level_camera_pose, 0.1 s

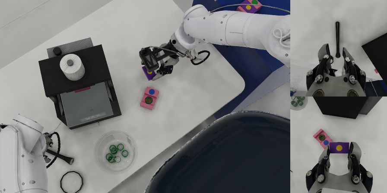R 19 977 412, -59 75 -30, -44 0 90, 56. L -317 998 144, -4 100 2, 41 0 91, 34. Camera 1052, 0 95 31, 100 0 0
R505744353441575470456500590056 L421750286496600502541500591034

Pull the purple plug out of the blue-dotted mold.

R514746353438577486482503598040 L421750286496600502541499591034
